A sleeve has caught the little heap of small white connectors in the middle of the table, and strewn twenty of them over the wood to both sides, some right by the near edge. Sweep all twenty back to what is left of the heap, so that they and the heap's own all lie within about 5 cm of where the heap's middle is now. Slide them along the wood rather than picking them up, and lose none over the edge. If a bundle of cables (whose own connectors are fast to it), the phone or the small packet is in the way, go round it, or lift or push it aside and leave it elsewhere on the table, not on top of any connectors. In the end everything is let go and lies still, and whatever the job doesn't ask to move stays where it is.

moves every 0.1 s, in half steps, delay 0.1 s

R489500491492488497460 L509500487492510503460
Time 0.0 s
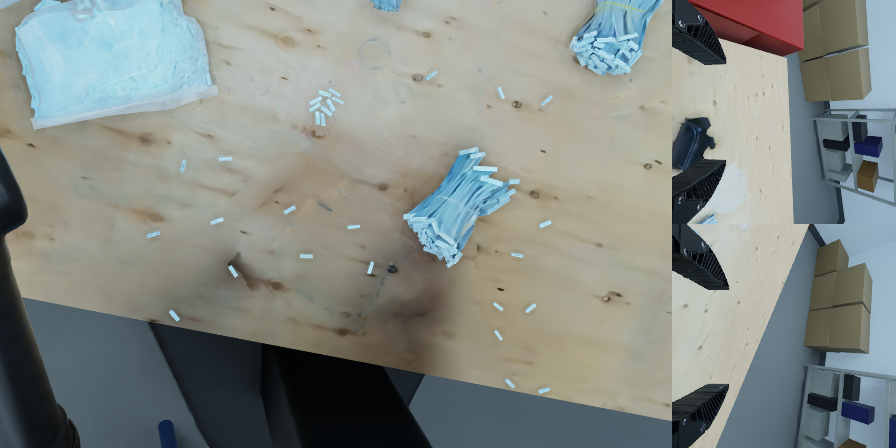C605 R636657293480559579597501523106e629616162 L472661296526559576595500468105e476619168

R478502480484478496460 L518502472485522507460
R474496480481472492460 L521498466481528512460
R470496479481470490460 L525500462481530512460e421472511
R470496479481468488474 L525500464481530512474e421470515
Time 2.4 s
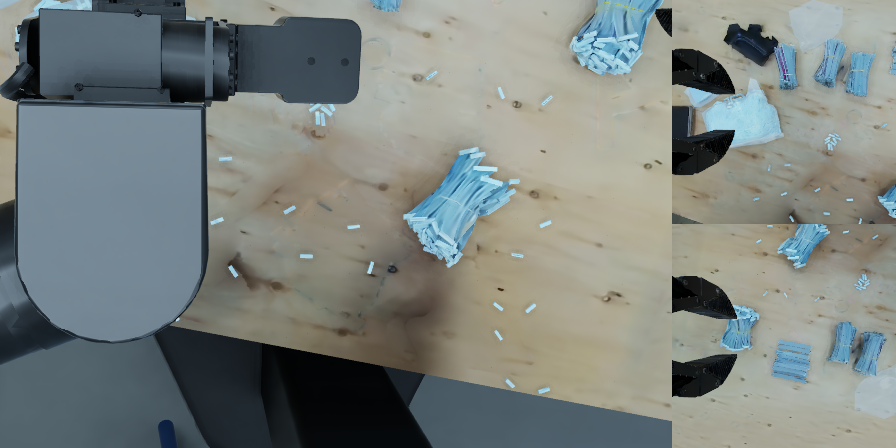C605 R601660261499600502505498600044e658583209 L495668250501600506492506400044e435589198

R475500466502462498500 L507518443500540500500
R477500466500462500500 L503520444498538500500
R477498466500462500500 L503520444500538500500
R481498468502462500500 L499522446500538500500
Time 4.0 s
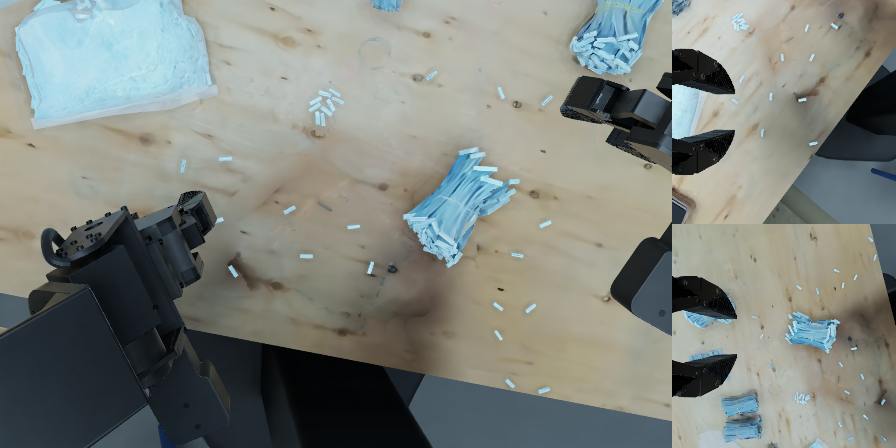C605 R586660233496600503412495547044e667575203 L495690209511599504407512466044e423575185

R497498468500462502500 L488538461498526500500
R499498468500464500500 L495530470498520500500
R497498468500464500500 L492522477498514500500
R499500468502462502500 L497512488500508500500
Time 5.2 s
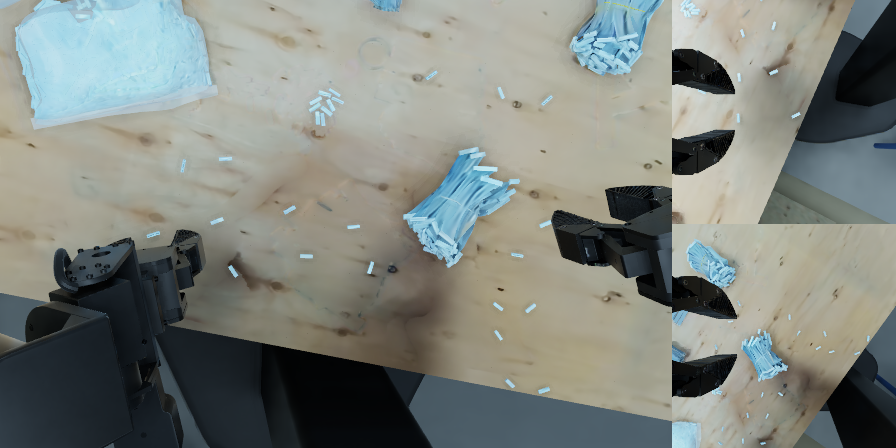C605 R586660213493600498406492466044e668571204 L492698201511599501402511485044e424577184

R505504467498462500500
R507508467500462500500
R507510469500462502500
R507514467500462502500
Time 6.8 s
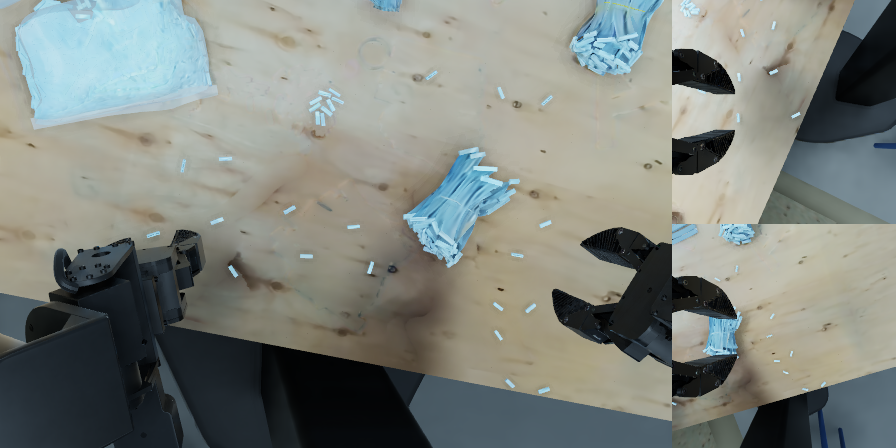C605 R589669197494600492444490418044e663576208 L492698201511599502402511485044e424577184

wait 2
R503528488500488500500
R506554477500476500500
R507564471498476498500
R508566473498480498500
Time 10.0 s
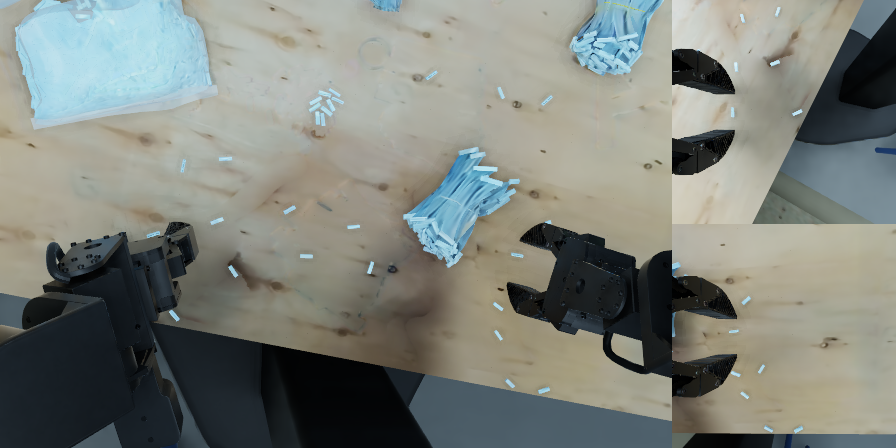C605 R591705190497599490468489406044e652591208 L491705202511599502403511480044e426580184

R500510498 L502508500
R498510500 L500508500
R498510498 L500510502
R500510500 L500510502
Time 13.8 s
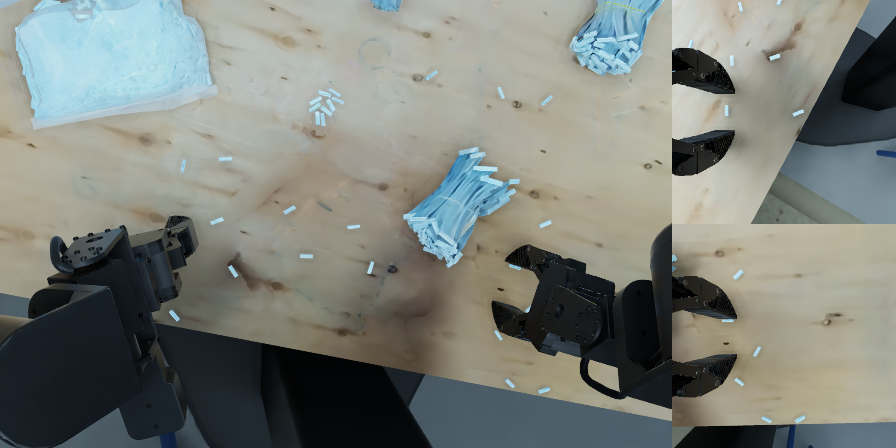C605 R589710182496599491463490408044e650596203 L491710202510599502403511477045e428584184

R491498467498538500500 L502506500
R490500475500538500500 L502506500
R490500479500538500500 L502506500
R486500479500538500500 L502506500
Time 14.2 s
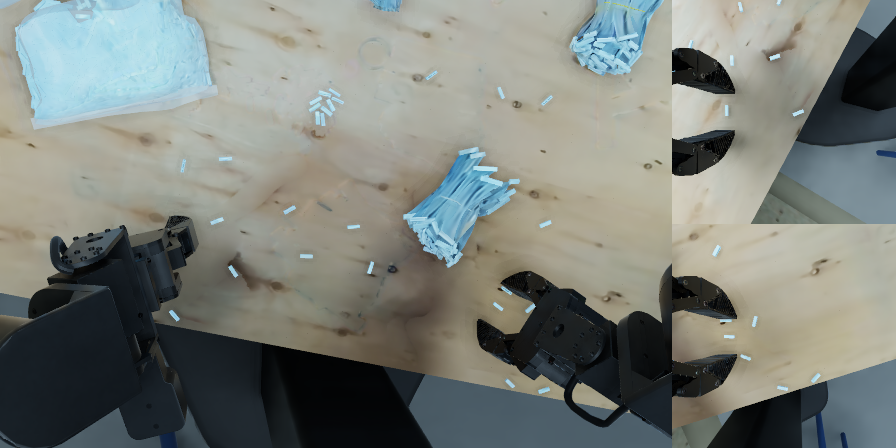C605 R586710176494599492440490421044e654598195 L491710202510599502403511477045e428584184

R488498483500538500500 L502506500
R486498483498538500500 L502506500
R487500485498538500500 L502506500
R485500489500538500500 L502506500
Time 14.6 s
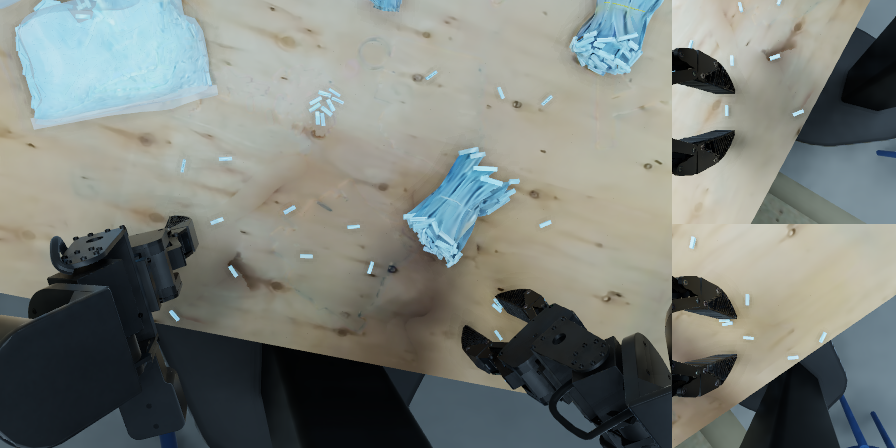C605 R583710173492599494423489438044e656599188 L491710202510599502403511477045e428584184

R487500491500538500500 L502506500
R485500491500538500500 L502506500
R485500493498538498500 L502506500
R485498493498538500500 L502506500
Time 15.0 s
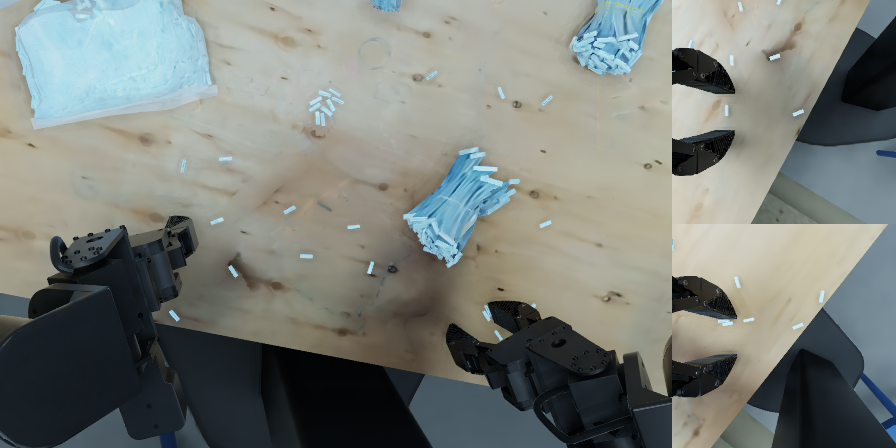C605 R579710172490599497407489465044e656600180 L491710202510599502403511477045e428584184

R484500499500538500500 L502506500
R484500497500538500500 L502506500
R480500502500538500500 L502506500
R480500502498538500500 L502506500
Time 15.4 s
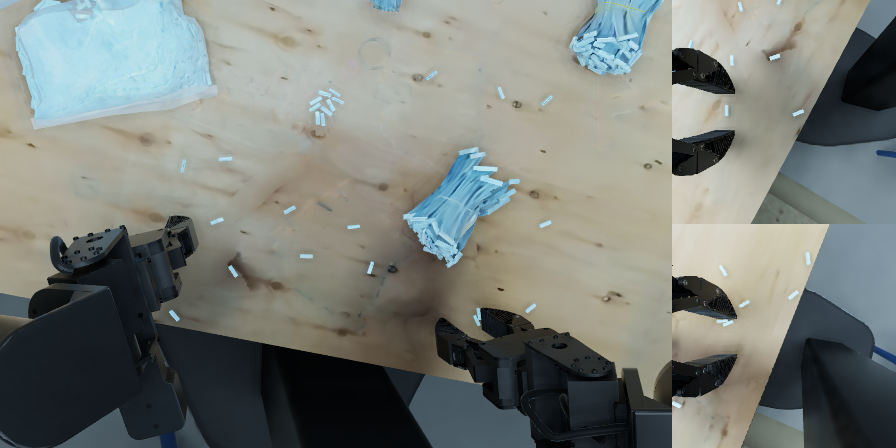C605 R575710172489599500401489492044e656601174 L491710202510599502403511477045e428584184

R480500504498538500500 L502506500
R482500506500538500500 L502506500
R481500508500538500500 L502506500
R481500510498538500500 L502506500
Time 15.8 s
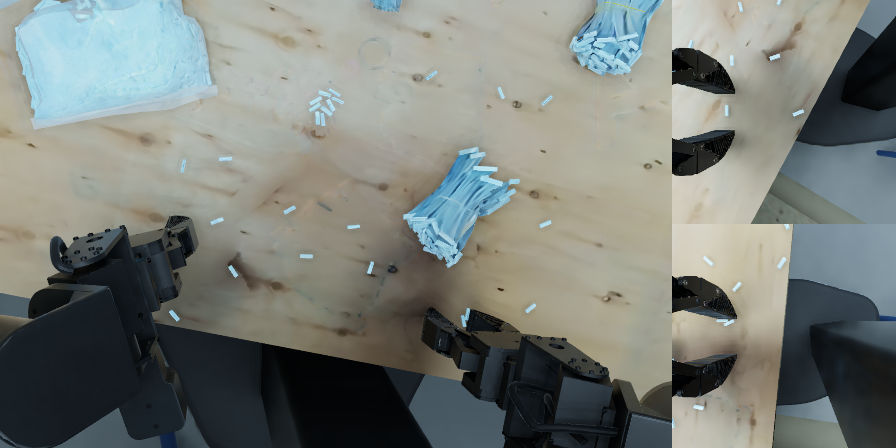C605 R571710174489599503403489519044e653604168 L491710202510599502403511477045e428584184

R479500514498538500500 L502506500
R479500516500538498500 L502506500
R478500518500538500500 L502506500
R474500521500538500500 L502506500
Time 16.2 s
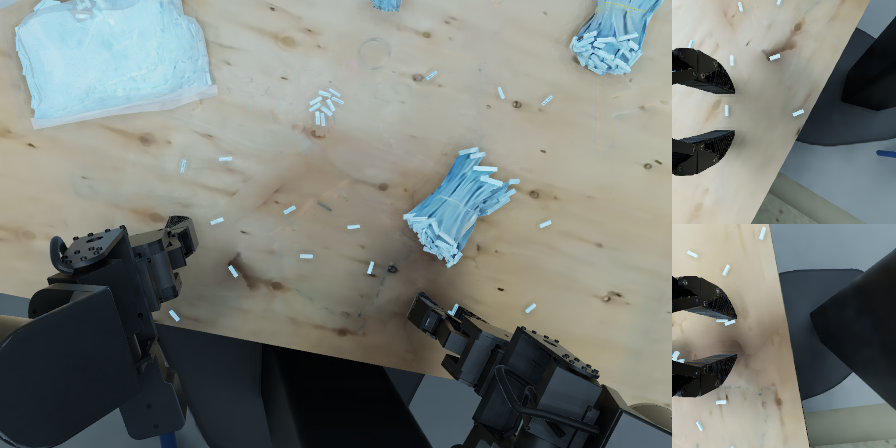C605 R567710177491599505412489545044e648607162 L491710202510599502403511477045e428584184

R473500529500538500500 L502506500
R465500533500538500500 L502506500
R466500541500534500500 L502506500
R462500546498530500500 L502506500
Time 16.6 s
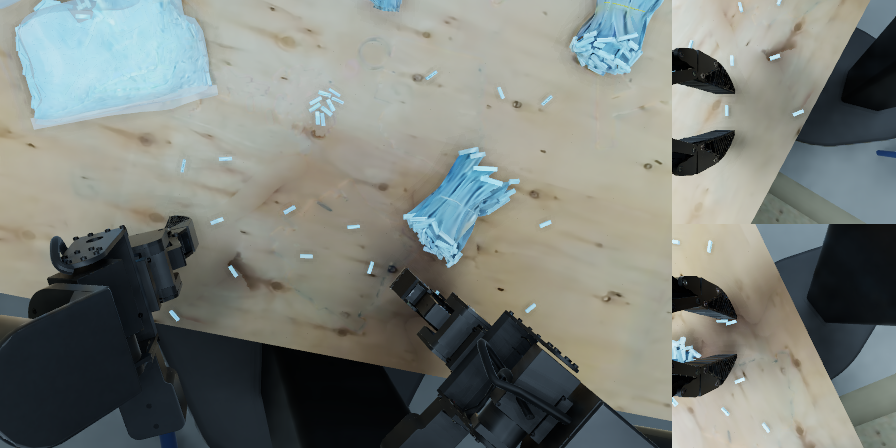C605 R561710184493599508427489567044e639611158 L491710202510599502403511477045e428584184

R465500551500528500500 L502506500
R465500555500528500500 L502506500
R469500555500530500500 L502506500
R471500559502530500500 L502506500
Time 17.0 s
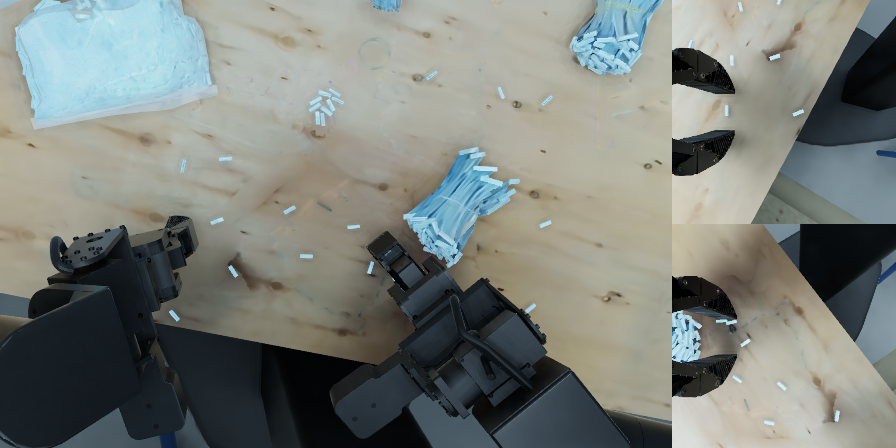C605 R554710193494599508442490581044e629616158 L491710202510599502403511477045e428584184

R475500561500528500500 L502506500
R480500564500526500500 L502506500
R482498568502520500500 L502506500
R482498564502514500500 L502506500
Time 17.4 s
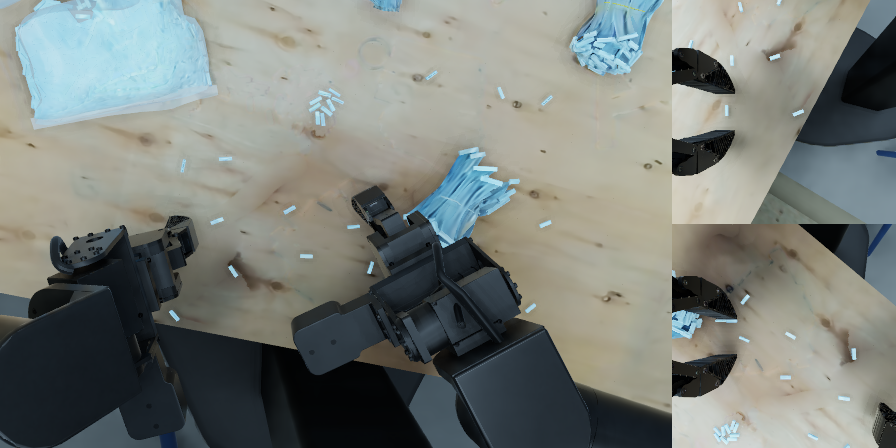C605 R549710205496599509459490590044e619619160 L491710202510599502403511477045e428584184

R482498564504504502500 L502506500
R480498566506496503500 L502506500
R478496564508486503500 L502506500
R476496565508480503500e504500562 L502506500
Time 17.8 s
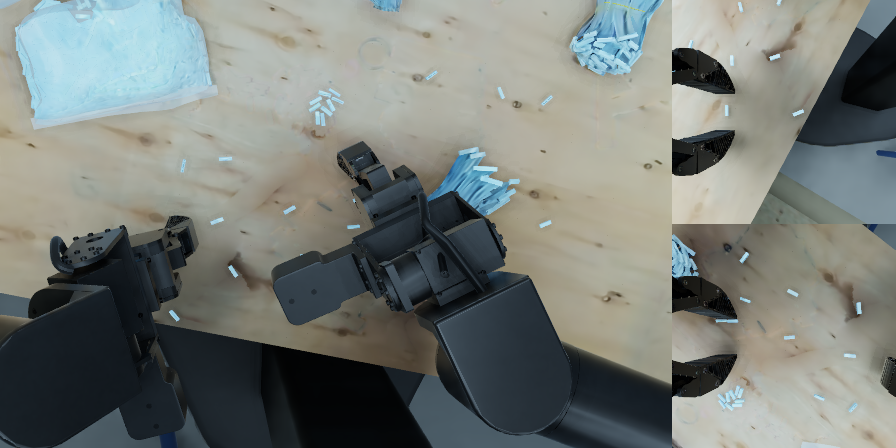C605 R544710216494599512459487590044e614620167 L491710202510599502403511477045e428584184

R471498561504474502500e503498572 L502506500
R474498563504468498500 L502506500
R473496555504474498500 L502506500
R472496547502482500500 L502506500
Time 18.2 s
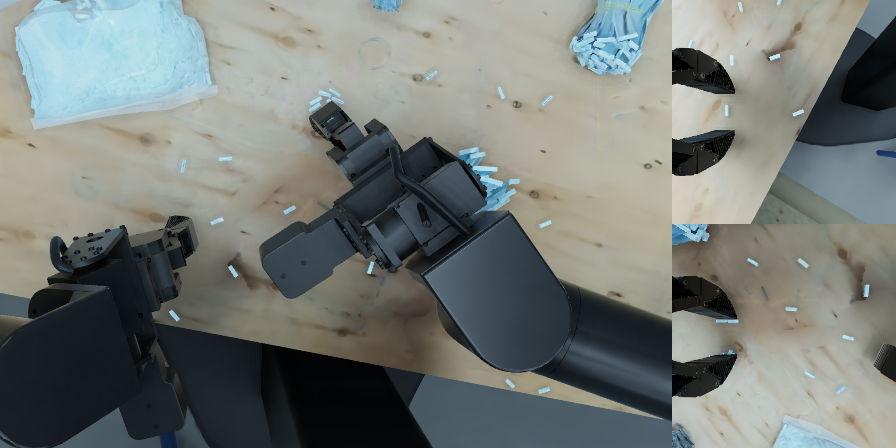C605 R539710225491599512445485582044e614620177 L491710202510599502403511477045e428584184

R482498526500490500500 L502506500
R490498519 L502506500
R489500515500496500500 L502506500
R493492511e502496524 L502506500
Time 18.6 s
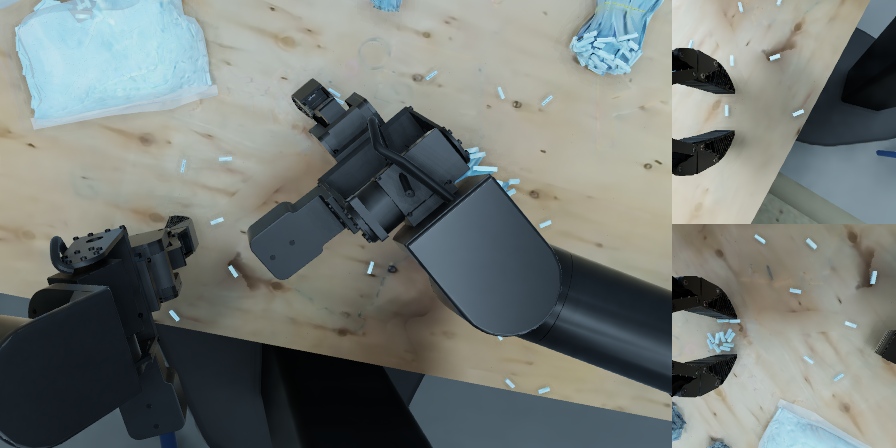C605 R535710231490599512439484577044e611619183 L491710202510599502403511477045e428584184

R501484506e512496519 L502506500
R508470499 L502506500
R511458491 L502506500
R508472495 L502506500
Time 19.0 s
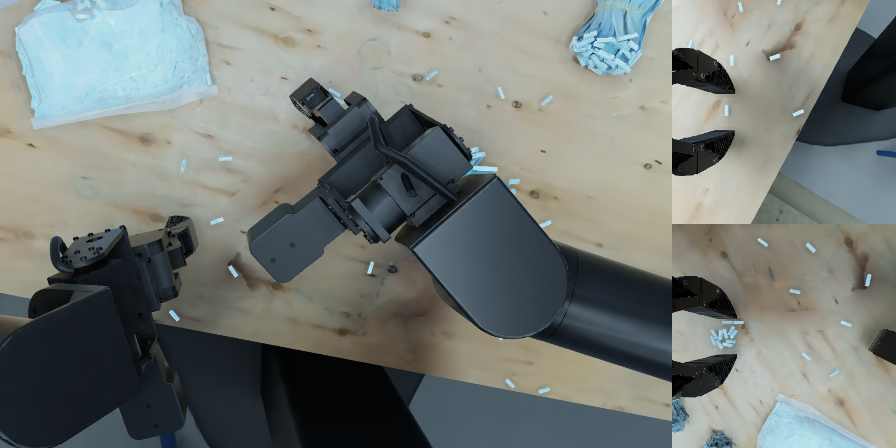C605 R534707232490599512437485576044e612619186 L491710202510599502403511477045e428584184

R502492498 L502506500
L502506500
L502506500
L502506500
L502506500
L502506500
L502506500
L502506500
L502506500
L502506500
L502506500
L502506500
R513494493500504500500 L502500500
R525486486498508498500 L502496500
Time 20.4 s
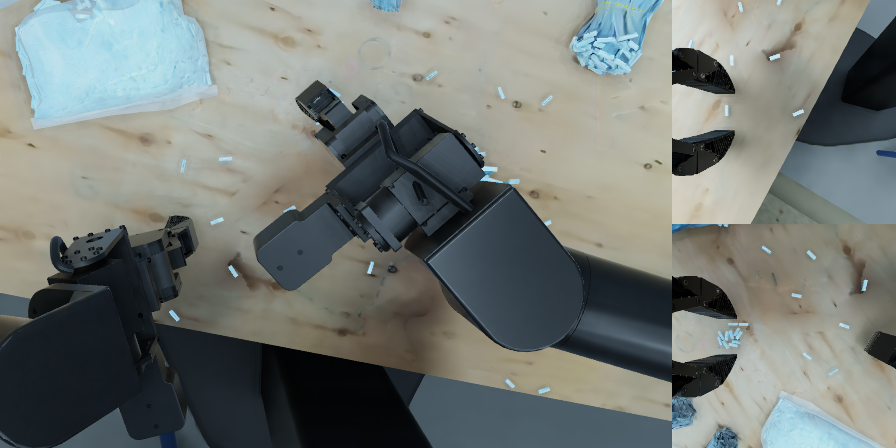C605 R536703231490599512438484577044e615618185 L491710202510599502403511477045e428584184

R540480478498510498500 L504496500500498500500
R548472475500510500500 L508498499
R556472471498512498500 L516498503500496498500
R553472469498512498500 L524498504500492498500
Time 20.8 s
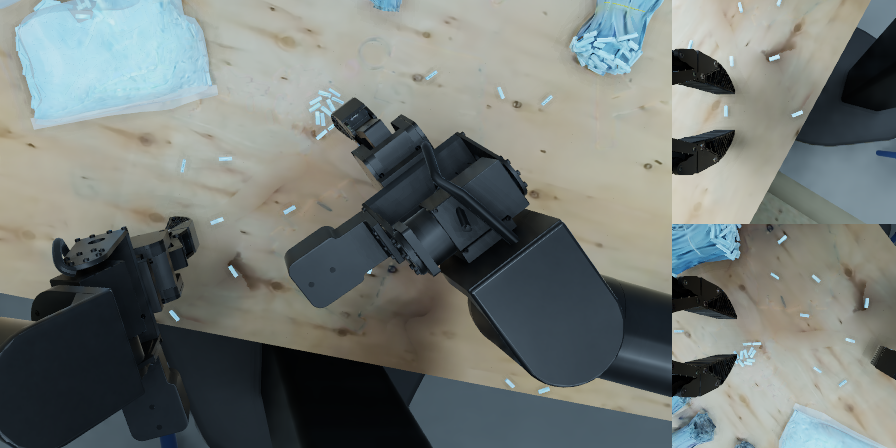C605 R543699227492599512442486580044e621618182 L491710202510599502403510477044e428584184

R551476469498510500500 L541498506500494500500
R555482465498510500500 L555498507
R557490465498512498500 L564496514502490496500
R557498461498510498500 L562498518502480498500
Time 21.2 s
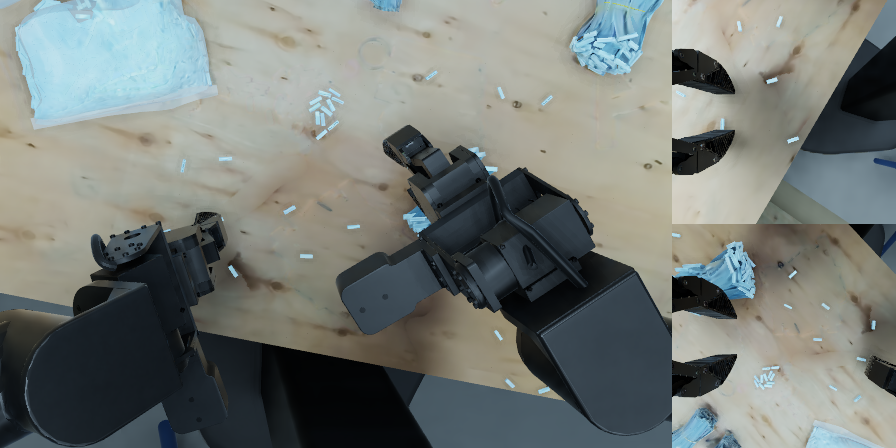C605 R556694219494599510449488585044e632616175 L499710203510599503405510472044e432589184

R554500459498510498500 L562498518500472498500
R554500457498512498500 L562498520500468498500
R550500455498512500500 L555498529500466500500
R550500453498510500500 L553500531500466498500
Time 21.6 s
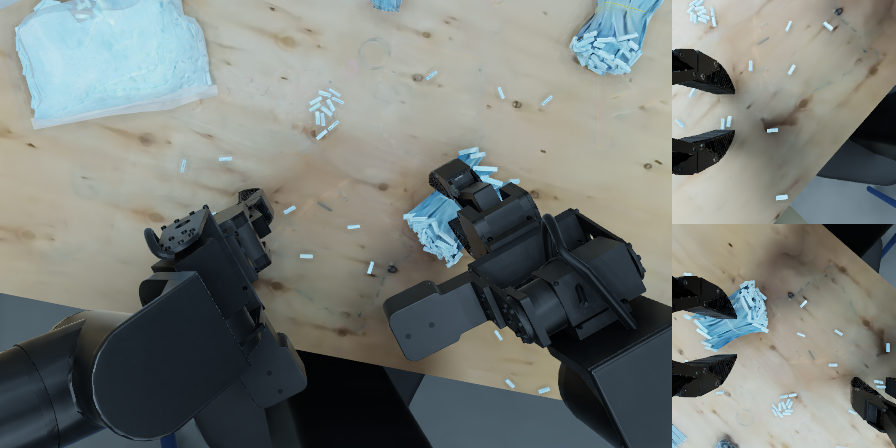C605 R566694212496599509455490589044e639613169 L510709207510599505411511456044e437596183

R546500450496510498500 L548500538500470498500
R543500446496510498500 L544500538500472500500
R539500446498510498500 L544498544504476496500
R539502442498510498500 L544498544505482493500
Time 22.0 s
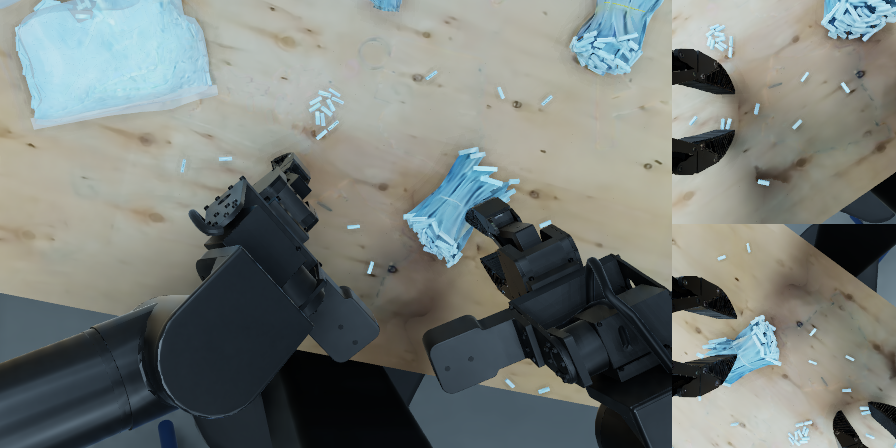C605 R576694200497600507463492593044e647607160 L521709215509599507424512436044e446605183

R532502439498510500500 L538498547506484495500
R532502435496512500500 L541496548504484496500
R528506433496512498500 L539498551502486496500
R524512434496510498500 L537498553502490498500
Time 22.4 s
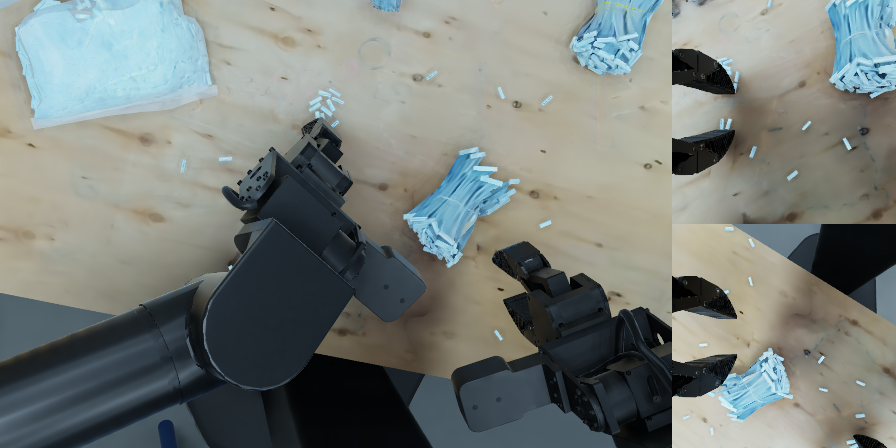C605 R583695188498600506471494595044e651603153 L529709223511599511433516428044e454610184

R520518434496510500500 L531498547502492500500
R522522434496510498500 L528498542
R522522436498510498500 L521498530
R520524436498510498500 L516498525
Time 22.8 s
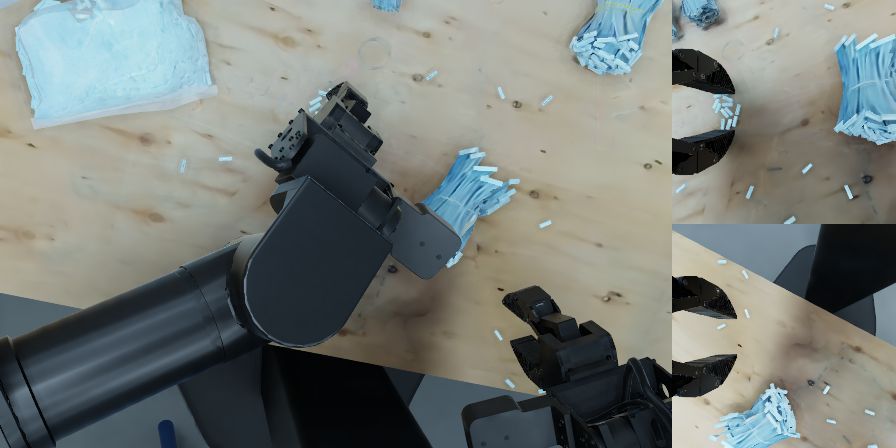C605 R587698176498600504478496597044e652599146 L536709232511599512436516425044e460612187

R519522440496510498500 L507492511
R513520449496510498500 L500486504
R510516459498512498500 L494470497
R509514463498512498500 L489458491
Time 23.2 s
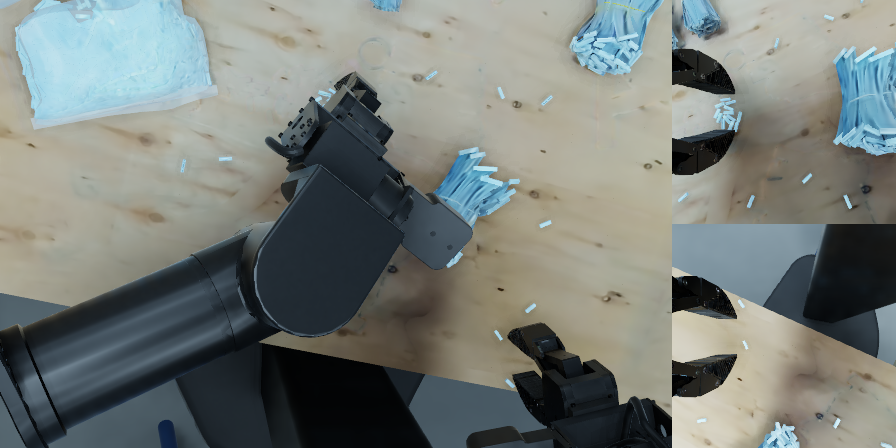C605 R590702164499600502485498599044e652596140 L537707233511599512436516425044e461613188

R507512469498510498500 L493472495
R506510475498510498500 L500490498
R504510480498512500500
R503510484498512500500
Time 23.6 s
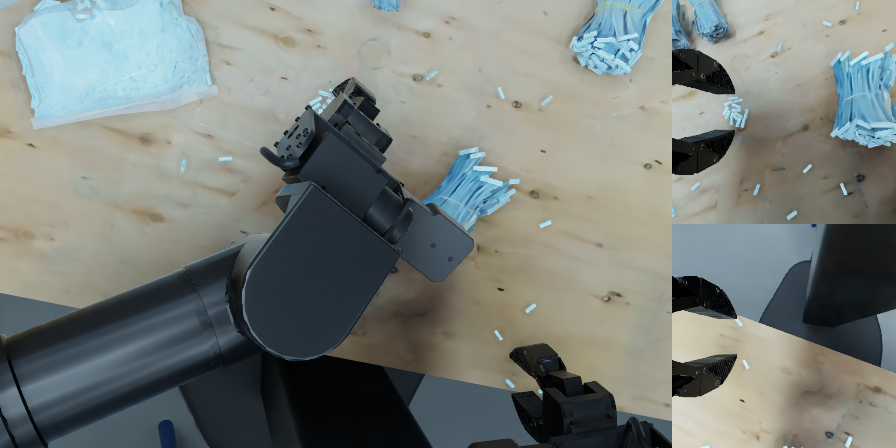C605 R591704158500600500491500600044e651595137 L536703232511599512436516425044e458612188

R503510488498510500500
R501508490498510500500
R503508492498510498500
R501508492498512498500
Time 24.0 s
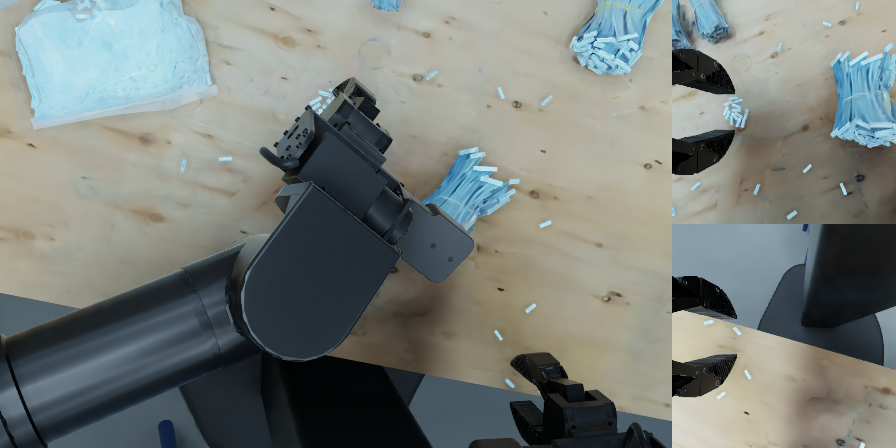C605 R592706155500600498499502600044e650594134 L536703232511599512436517425044e458612188

R502510496498508500500
R502512496
R502514500
R502514496
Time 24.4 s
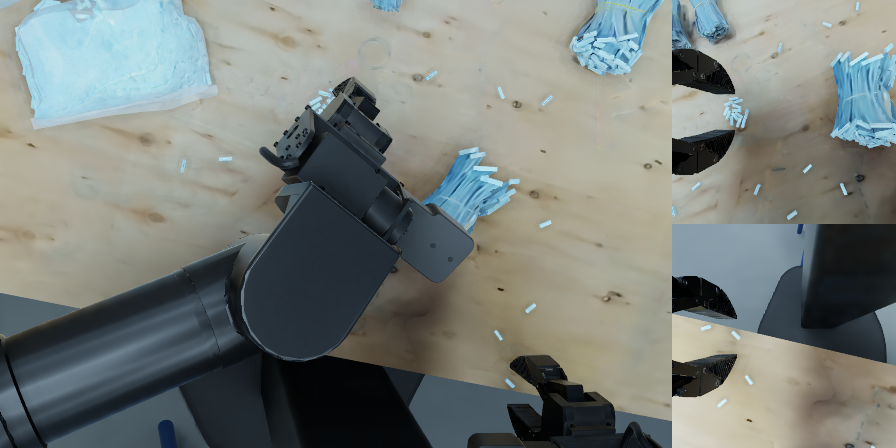C605 R592708153500600496504504600044e648594133 L536703232511599512436517425044e458611188

R500512500
R500510500
R498508504
R498506504
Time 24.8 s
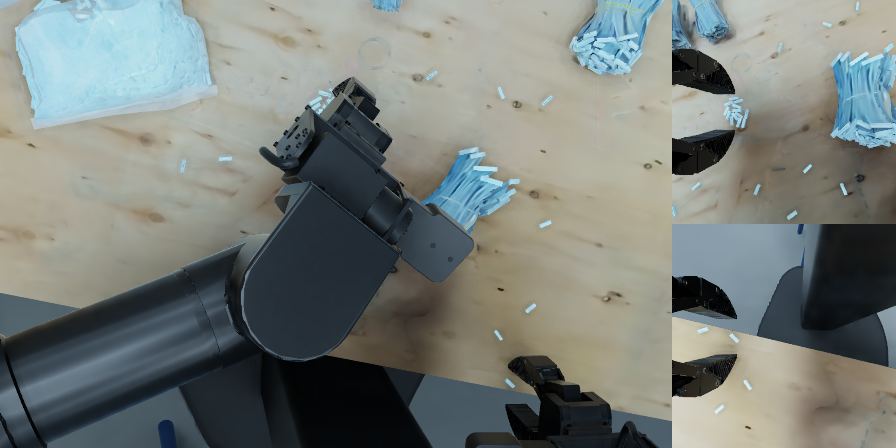C605 R592710152500600496504504600044e648594132 L536703232511599512436517425044e458611188

R498504504
R499504506
R499504506
R499506506
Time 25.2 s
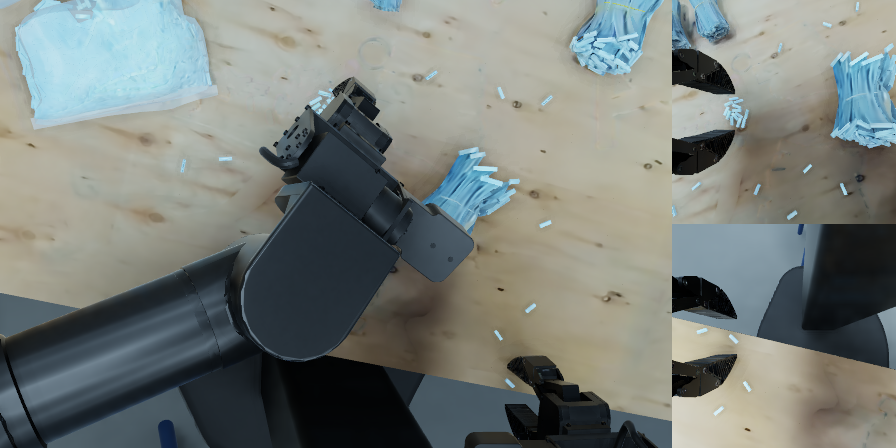C605 R592710152500600496504504600044e648594132 L536703232511599512436517425044e458611188

R499506506
R498504504
R500504504
R500504504
R498504502
R500504504
R500504504
R498504504
R500504502
R500504504
R498504504
R500504502
R500504504
R500504504
R500504502
R498496504 L491500489498502502500
R500490504 L482502476
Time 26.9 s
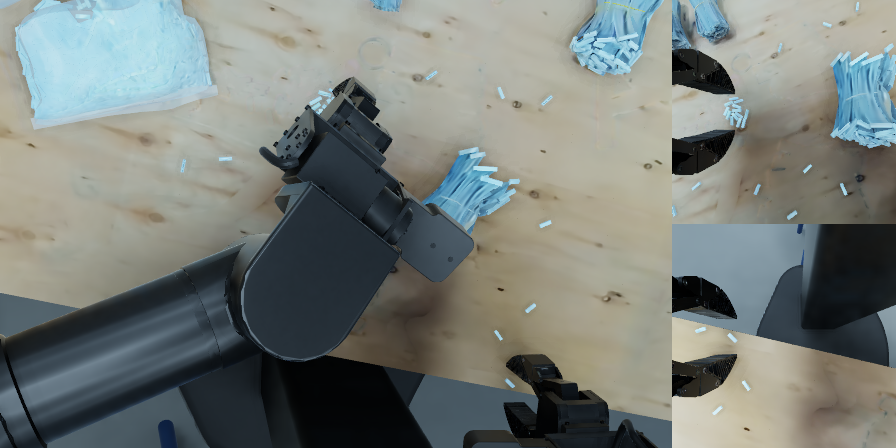C605 R592711153500600496504504600044e647595132 L535703232511599512436516425044e458611187

R500490502 L470504457496506502500
R502494500 L463504443496506502500
R502498496508498499500 L460504441496506502500
R502500498516500499500 L462504439496506502500
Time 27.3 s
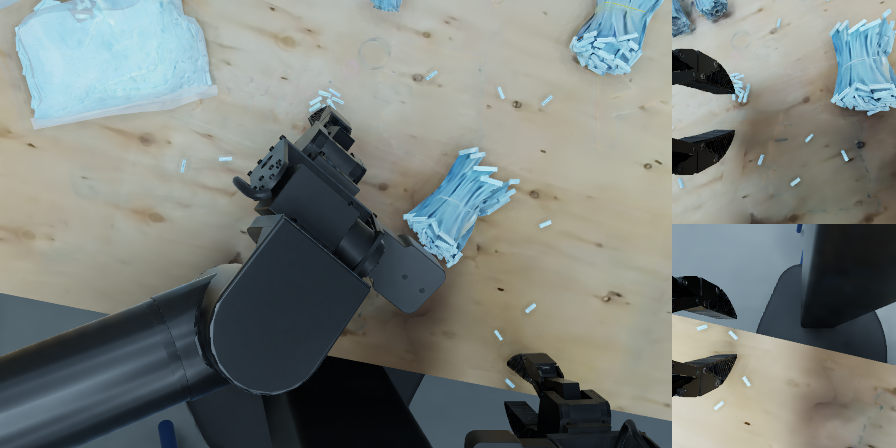C605 R592710154500600499504501600044e647594132 L528703224509599510434514426044e452609184

R501498488516500499500 L460502441496508502500
R499496490516500499500 L460502439496508502500
R499502490508500499500 L460502439496506502500
R499508492 L462504437496506502500
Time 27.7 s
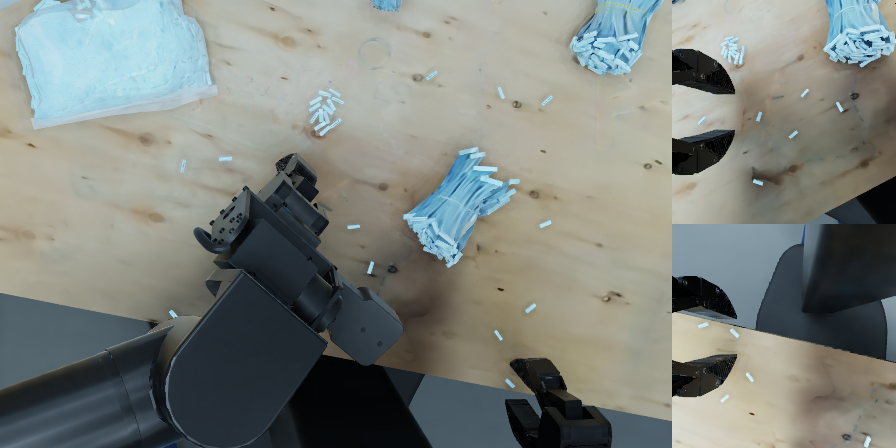C605 R592709154501599510504490599044e647592128 L520704213508599508430511429044e445604179

R500506502 L460504439496506502500
R499504506 L460504439496506502500
R497502516500504500500 L460502441496506502500
R496502526500508500500 L462502439496506502500
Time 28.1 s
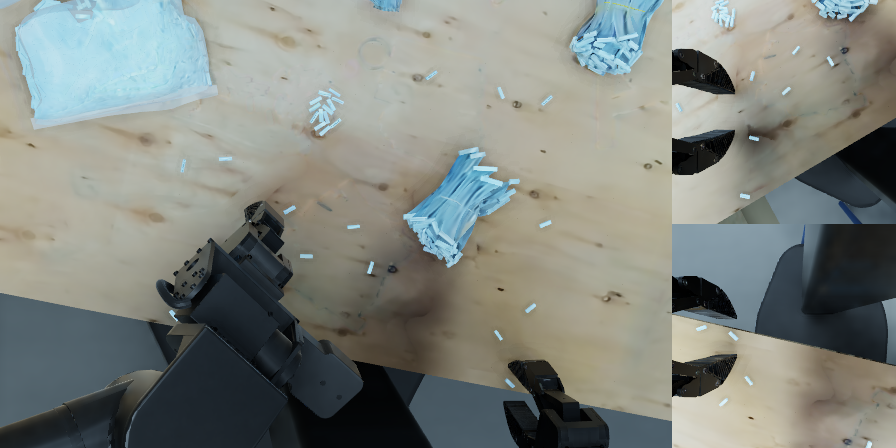C605 R592710153501599510504490599044e646592127 L511704201506600505427508432044e439599175

R500500546502514500500 L465502447496506502500
R504500560502518500500 L467504449496506502500
R510500567502518500500 L474502460496506502500
R512498569502518500500 L478502462496506504500
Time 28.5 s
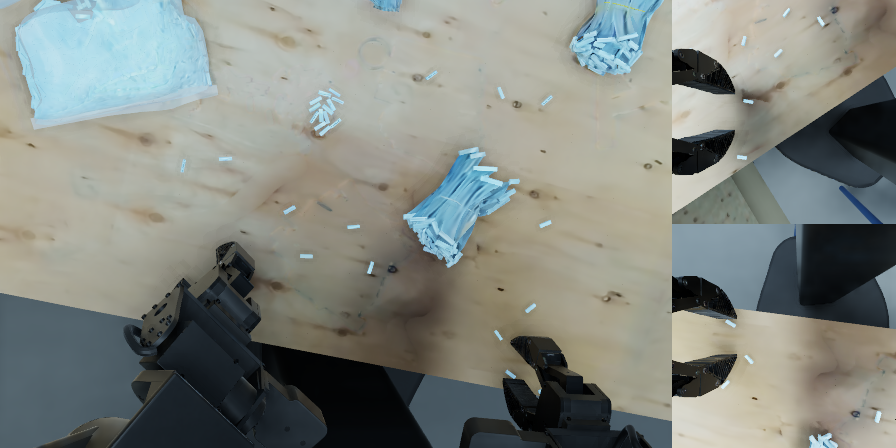C605 R592710161502600510514490599044e644594129 L504705191504600503424505435044e434594172

R515498571502514500500 L483502469496506502500
R513498571502510500500 L483504469496506502500
R515498571 L486504477496506502500
R515498571 L488504477496506502500
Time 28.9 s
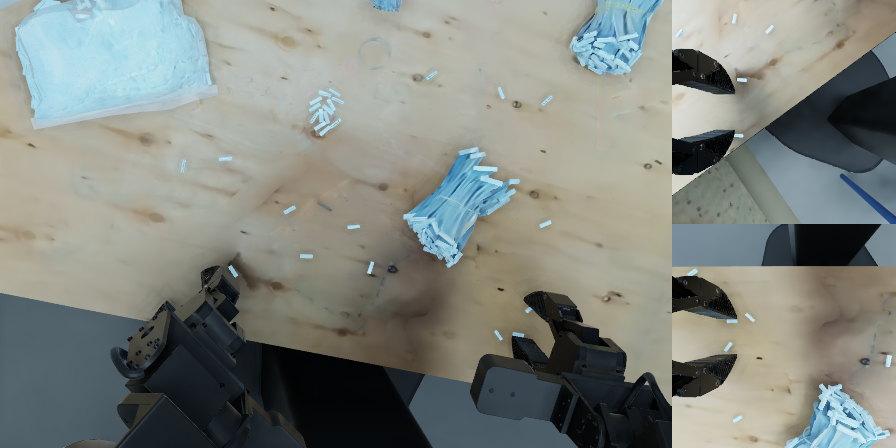C605 R595710174503600509522490597044e644598133 L500705186502600501422502438044e433592171

R517500571502496500500 L488506483496506504500
R519500571502494500500 L488508483496506504500
R517500571502488500500 L493508489498506504500
R514500569502484500500 L495508490498506502500
